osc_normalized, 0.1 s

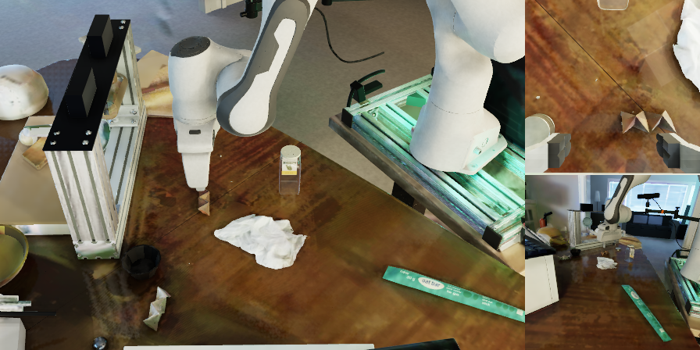R 505 -188 59, 0 0 -100, 51 86 0, 78. Camera 883 637 855, -40 -63 -67, -84 54 0

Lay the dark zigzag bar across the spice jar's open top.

[0.020, 0.037, 0.000, 0.000, 0.000, 0.000, -1.00]
